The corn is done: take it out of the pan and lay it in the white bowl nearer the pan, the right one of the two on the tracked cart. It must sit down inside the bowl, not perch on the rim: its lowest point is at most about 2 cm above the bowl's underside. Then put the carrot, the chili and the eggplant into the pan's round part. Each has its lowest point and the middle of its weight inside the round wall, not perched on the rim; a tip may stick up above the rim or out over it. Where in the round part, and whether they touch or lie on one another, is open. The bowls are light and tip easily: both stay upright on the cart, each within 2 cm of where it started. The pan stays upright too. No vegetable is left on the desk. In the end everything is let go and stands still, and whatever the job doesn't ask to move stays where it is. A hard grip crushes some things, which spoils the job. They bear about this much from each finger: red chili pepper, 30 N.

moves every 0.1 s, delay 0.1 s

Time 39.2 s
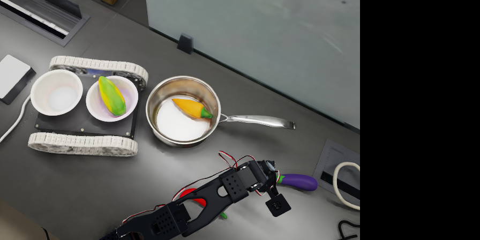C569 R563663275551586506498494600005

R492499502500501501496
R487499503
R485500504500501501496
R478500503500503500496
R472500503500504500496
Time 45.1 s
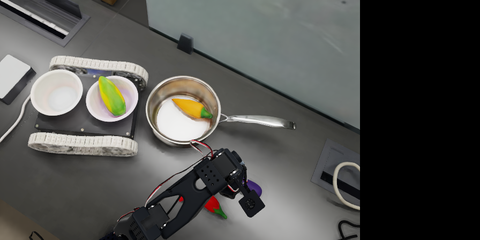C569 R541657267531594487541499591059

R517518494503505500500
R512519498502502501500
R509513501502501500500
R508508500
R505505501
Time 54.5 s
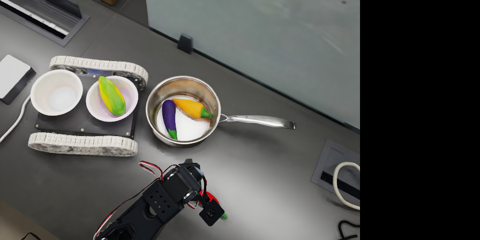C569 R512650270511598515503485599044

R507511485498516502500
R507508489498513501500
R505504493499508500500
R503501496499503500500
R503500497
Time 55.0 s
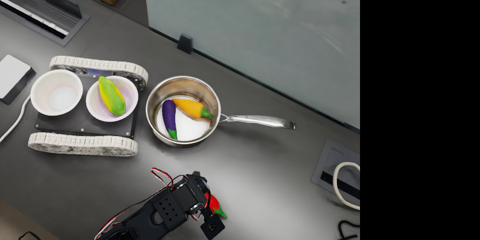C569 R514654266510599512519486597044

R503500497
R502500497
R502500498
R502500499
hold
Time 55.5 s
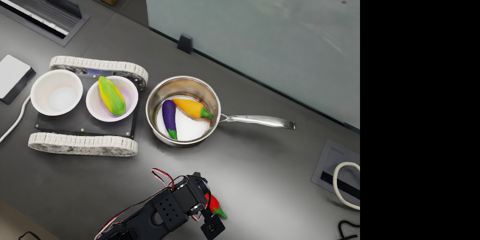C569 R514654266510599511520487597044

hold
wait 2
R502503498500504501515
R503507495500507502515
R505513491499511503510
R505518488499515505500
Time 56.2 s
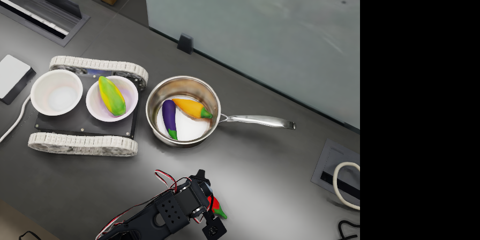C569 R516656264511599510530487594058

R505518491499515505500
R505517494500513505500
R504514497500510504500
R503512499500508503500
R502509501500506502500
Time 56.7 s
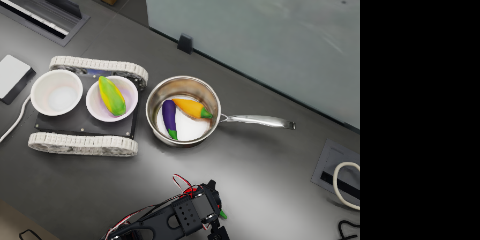C569 R520663261508599508551489585058

R501507501500504502500
R499504501
R499501501
hold
hold
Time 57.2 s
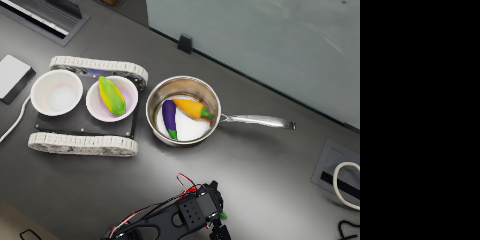C569 R520665261507600507554490583058

R498501501
R498501501
hold
R501500501500500500460
R502501501500500500460
R501500501500500500460
R501500501500500500472
R501500501500500500475
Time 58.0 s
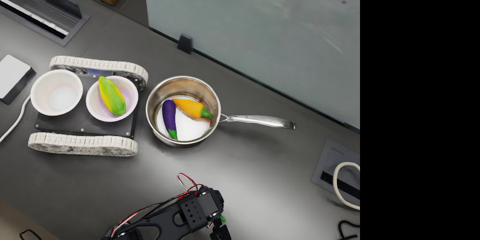C569 R520666261506600507555491583026

R501500502500500500475
R501500502500500500475
R500499502
R499496505501499500490
R498492508503499499490
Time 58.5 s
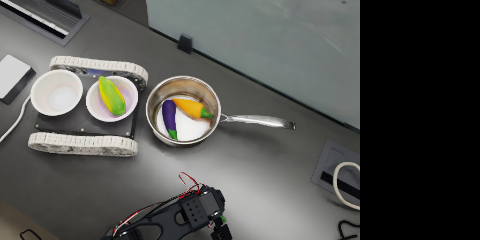C569 R522665262507599507556490582026

R497485513505499499490
R492480518506498500490
R491473525508497499490
R489469530510496498490
R489470530511496498490
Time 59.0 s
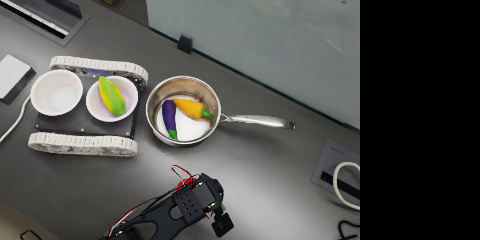C569 R519655271508598518555480582026

R488473528510497499490
R489479523507497499490
R490485518506497500490
R493492510503498500490
R496498503
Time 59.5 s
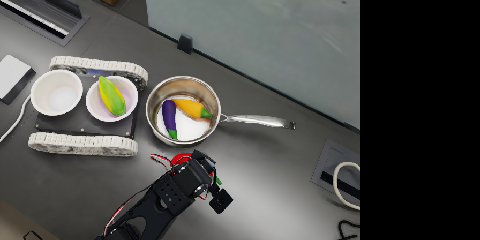C569 R516645281511594531552468580026

R497500501
R497500501
R497500501
R497500500
R497499500
hold
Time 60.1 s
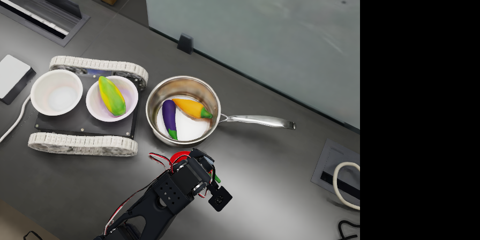C569 R515646281510595530551469580026

hold
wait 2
R497496507502499500490
R495491512504499500490
R491486525508499500490
R487485535510498501490
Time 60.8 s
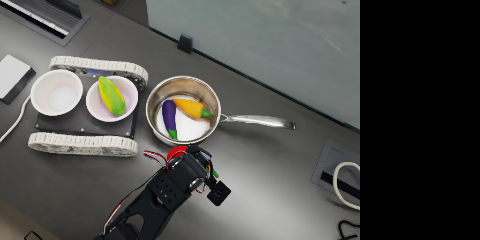C569 R513642286510593536551464579026

R487490545509497502490
R489496550507498502490
R492506544505498503490
R497513534503499503490
R503520523500501503490
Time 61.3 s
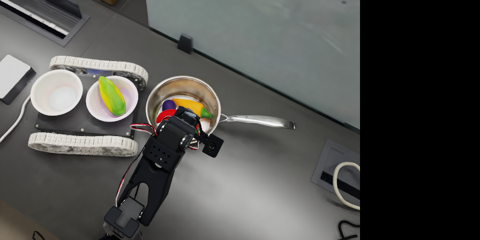C569 R508642307504589545550460576026

R506522518500501503490
R508525510498502504490
R508527505497502504490
R506524501497502504490
R505519499497502503490
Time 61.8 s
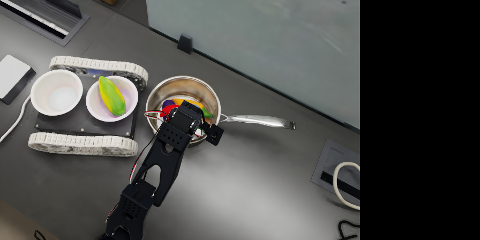C569 R509654312499591541553466578026

R505515497497502503490
R505511498498502502490
R505505500
R504501501
R504499500
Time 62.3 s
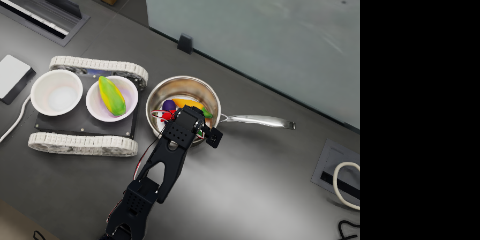C569 R510659311496593536554471579026

R504500500
R504500500
R504499500
R503499501
hold
hold
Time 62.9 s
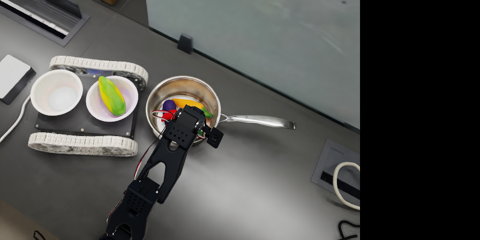C569 R510659312497593537555471578026

hold
R501500499500501500514
R501500500500500500511
R501500500500500500508
hold
hold
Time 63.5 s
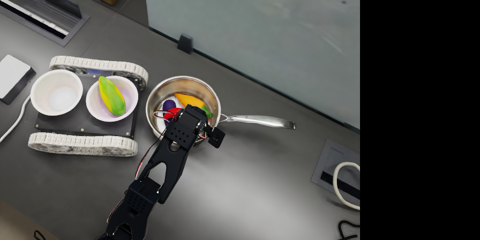C569 R511659312498592538556470577035

hold
R496497500500499500500
R495493500501498499500
R491485499502497499500
R489478497503497499500
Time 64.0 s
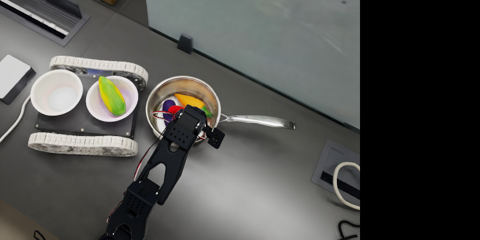C569 R511656311498592540555468577035

R486472492503497498500
R483470485502497499500
R482470476502497499500
R482472468
R483482465501499499500
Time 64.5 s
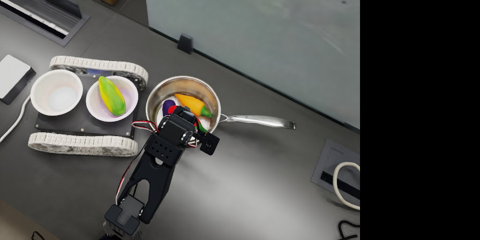C569 R504643304499590543552464577035

R485490466
R488497470500501499500
R491498476
R493500482
R495501486
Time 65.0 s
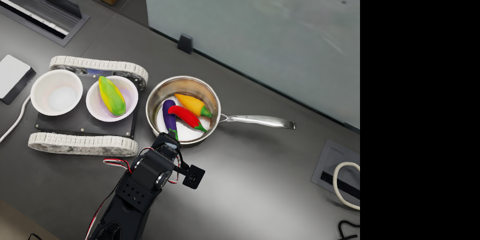C569 R497639288500590544552462577035

R496501493
R498500497
hold
hold
hold
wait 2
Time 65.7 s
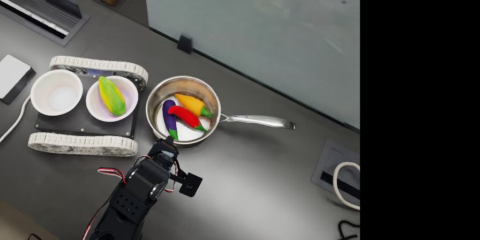C569 R496639286501590544552462576035

hold
hold
hold
hold
hold
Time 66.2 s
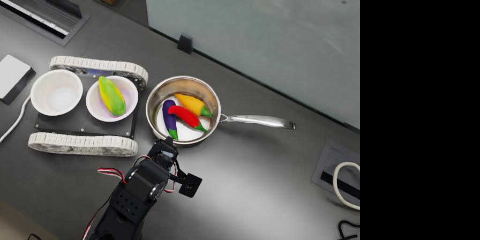C569 R496639286500590544552462577035

hold
hold
hold
hold
hold
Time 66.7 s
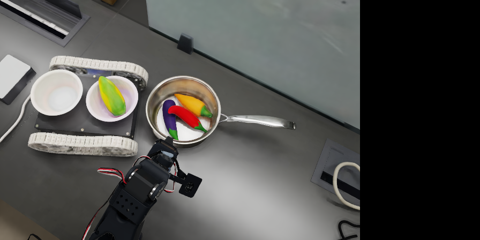C569 R496639286500590544552462577035

done
